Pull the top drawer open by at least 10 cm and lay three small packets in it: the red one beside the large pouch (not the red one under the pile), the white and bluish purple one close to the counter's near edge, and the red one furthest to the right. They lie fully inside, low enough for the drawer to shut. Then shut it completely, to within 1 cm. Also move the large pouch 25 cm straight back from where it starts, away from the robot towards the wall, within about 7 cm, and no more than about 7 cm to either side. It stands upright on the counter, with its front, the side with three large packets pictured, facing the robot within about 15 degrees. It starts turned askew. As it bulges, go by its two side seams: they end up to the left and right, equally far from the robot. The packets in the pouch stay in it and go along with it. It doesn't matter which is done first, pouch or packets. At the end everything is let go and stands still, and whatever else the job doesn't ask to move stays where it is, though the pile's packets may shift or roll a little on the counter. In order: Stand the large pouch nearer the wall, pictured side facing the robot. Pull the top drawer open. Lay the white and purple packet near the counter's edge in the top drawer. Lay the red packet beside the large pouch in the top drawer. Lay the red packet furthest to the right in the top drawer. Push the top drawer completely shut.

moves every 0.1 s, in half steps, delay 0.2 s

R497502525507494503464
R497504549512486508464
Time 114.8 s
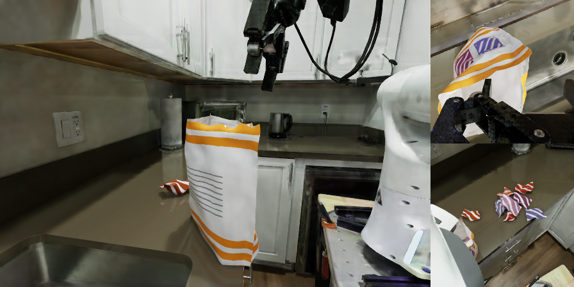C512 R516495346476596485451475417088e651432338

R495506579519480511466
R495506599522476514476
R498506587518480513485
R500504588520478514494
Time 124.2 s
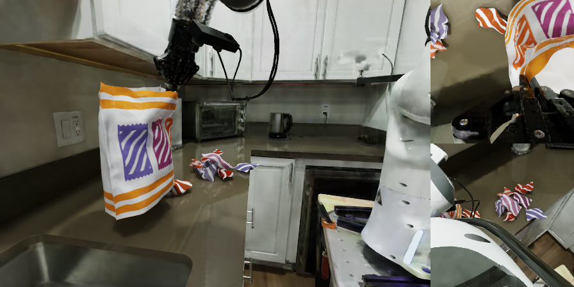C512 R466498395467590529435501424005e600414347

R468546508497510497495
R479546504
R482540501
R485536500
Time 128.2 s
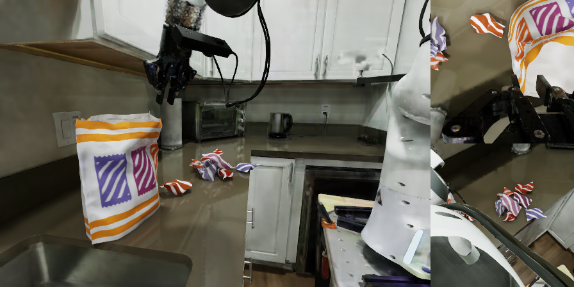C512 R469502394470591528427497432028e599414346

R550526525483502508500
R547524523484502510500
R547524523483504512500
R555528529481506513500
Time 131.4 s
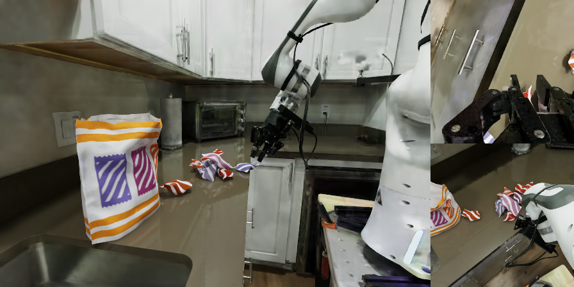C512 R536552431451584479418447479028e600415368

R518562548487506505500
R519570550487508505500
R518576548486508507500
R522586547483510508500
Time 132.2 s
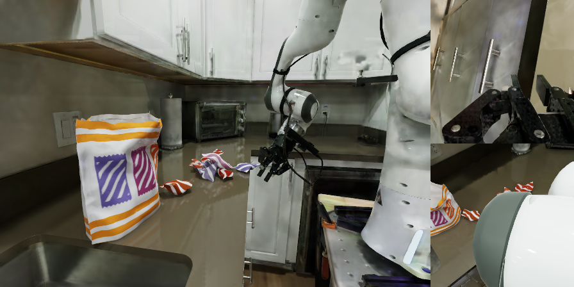C512 R543572433443576468420440499028e575425386

R510578537489508506500
R510570537490506507500
R505560537493506506500
R502550538495506506500
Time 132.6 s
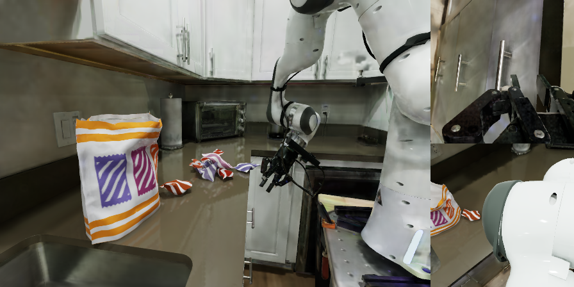C512 R546582433440571464422438508028e568433395

R501544538498506505500
R501536536499504506500
R500530535499504506500
R500526535499504506500
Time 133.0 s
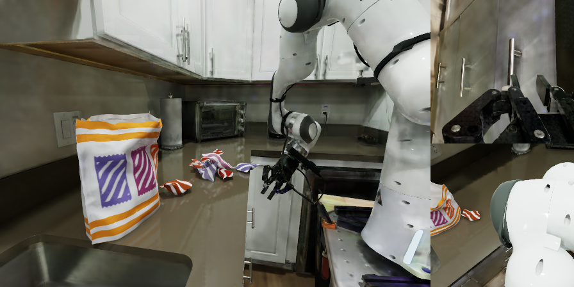C512 R547589433438569462423438512028e565440402

R498526534500504504500
R499526532500504504500
R499524532
R497518531
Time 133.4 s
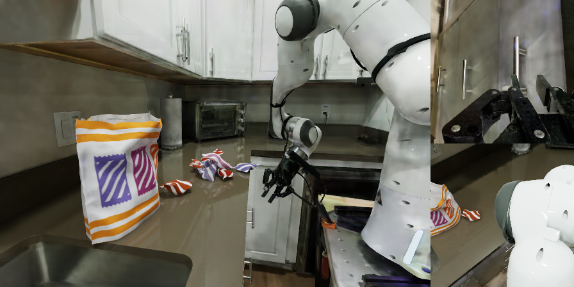C512 R548592434437567461423437515028e564443405

R497512531505502504500
R494508532505502504500
R494504532505502504500
R497504527
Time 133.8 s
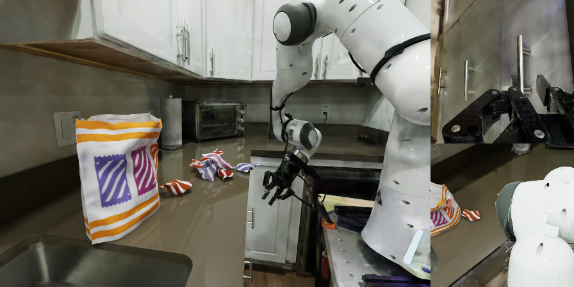C512 R548593434437567460424437516028e563445407

R499504517
R501504507
hold
hold
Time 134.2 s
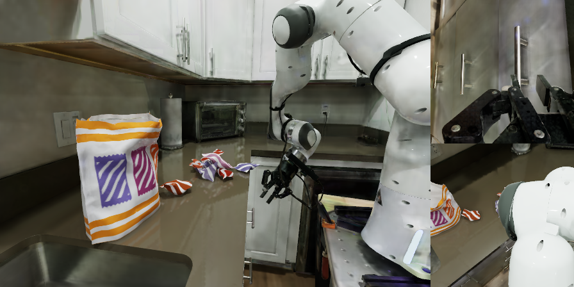C512 R547594438435566462425436516028e563447408

hold
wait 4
R482516487
R464536477
R449556466
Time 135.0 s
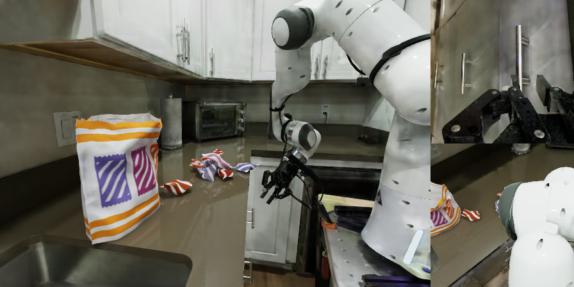C512 R547594438435566462425436516028e562448408

R448572459
R458572466502500495500
R468564474503498493500
R475554482503498493500
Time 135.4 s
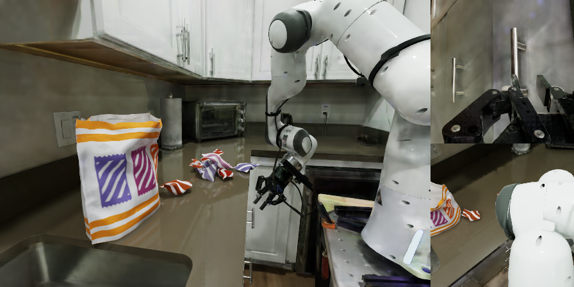C512 R538600432433564462427434517028e560451409

R477546487503498493500
R487534494503498493500
R496526498503498493500
R502518501503498493500
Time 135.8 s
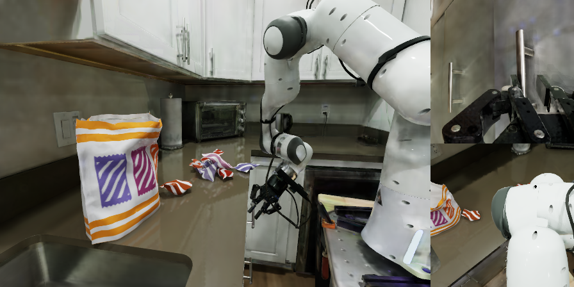C512 R534606429433564462427434518028e557455409

R505514502505500494500
R506514501505500494472
R504514500503498493472
R504512495502498495474
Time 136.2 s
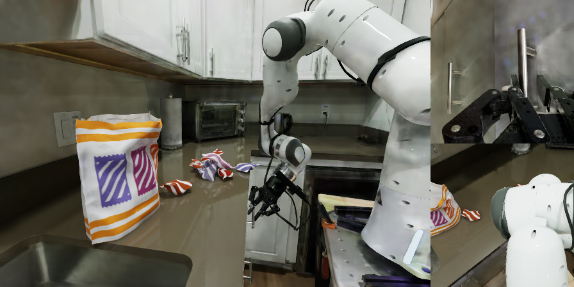C512 R534607430433564463427434517025e556455409

R502508495502498496484
R529504489499498493489
R558504482498498486489
R563504482498498486488
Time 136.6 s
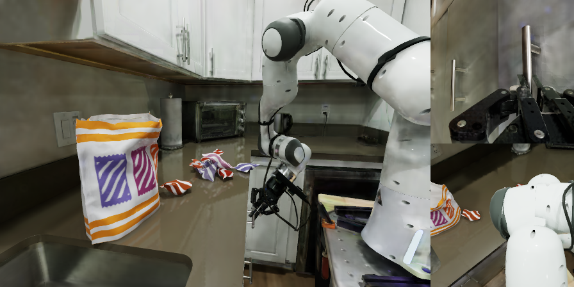C512 R534608430434566463426435516011e556455409

R592504476496498480490
R614504470495498476490
R614504470495498476490
R620504468494498473490
R620504468494498473490
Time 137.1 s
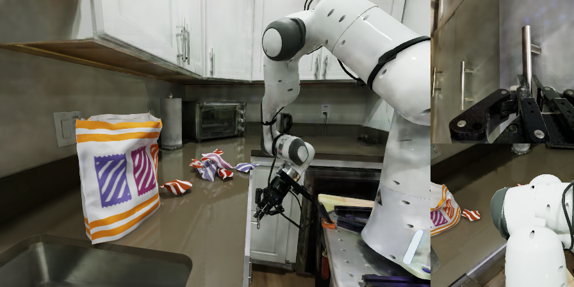C512 R542608428437568462423439517011e557455409

R593504474495498478490
R569504478497500483490
R548504482498500486490
R533504484497498488490
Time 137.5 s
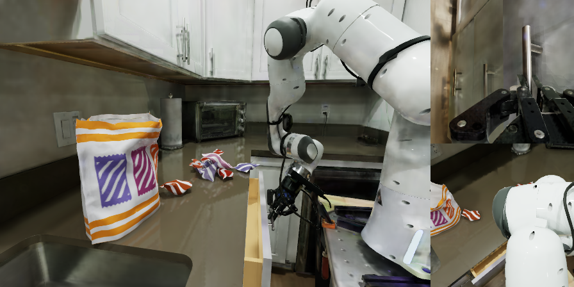C512 R553608426442572462419444518011e558454409

R528504486496498489517
R528504486496498489517
R546474501499498488540
R556442512499500488537
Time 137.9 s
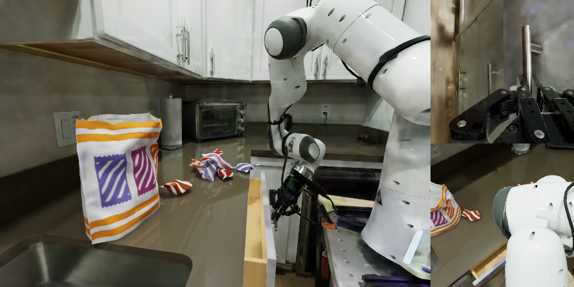C512 R554608426443573462418446517019e558453409

R551396523505504478529
R538358528514510469520
R513334524519514463512
R484322510522516462500
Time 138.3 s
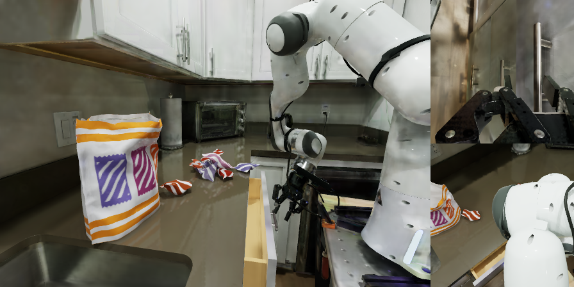C512 R564602431453581464412456515053e560446403

R471364491515514476500
R444398483512514483500
R435430484510514483500
R442450492508512482500
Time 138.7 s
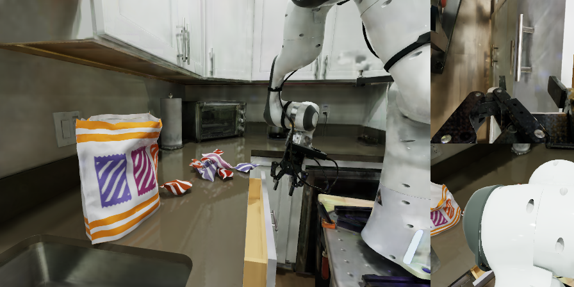C512 R561583436469592476405472516056e567428385

R438476496507508484500
R437500498507508485500
R461534498502506490500
R483560499501504494500
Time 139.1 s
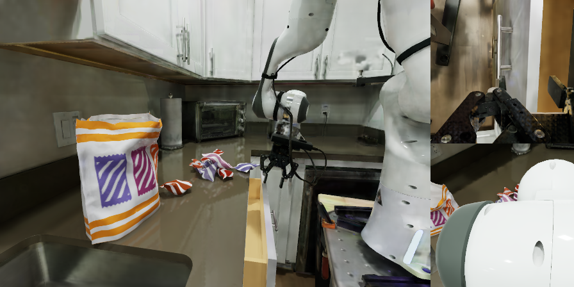C512 R551579436477596483404480519056e569424378

R498576504
R508582510
R509562515
R505538518
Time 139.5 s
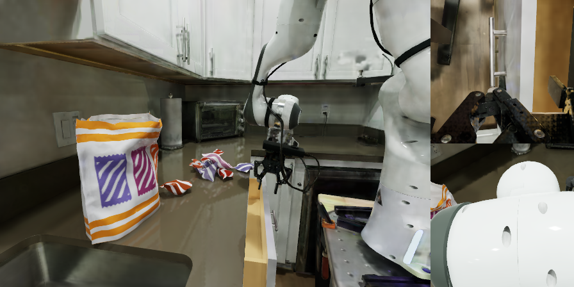C512 R549587434480597484404483520056e563428379

R497516516498500504460
R492504512499500506460
R490498508499500508460
R498500505498502505460
